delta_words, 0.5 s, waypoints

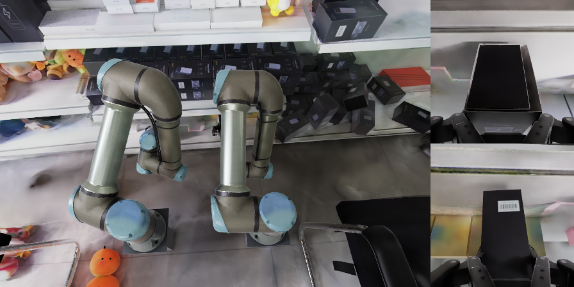R 38 999 685, -9 51 86, -99 0 -11, 57. L -288 1015 684, -4 71 71, -100 0 -6, 75. Camera 1267, -1 87 49, 100 1 0

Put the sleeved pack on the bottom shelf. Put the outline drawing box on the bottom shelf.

R right 1 down 7 away 6 ccw 1 close 12 L right 1 down 7 away 8 ccw 1 close 1
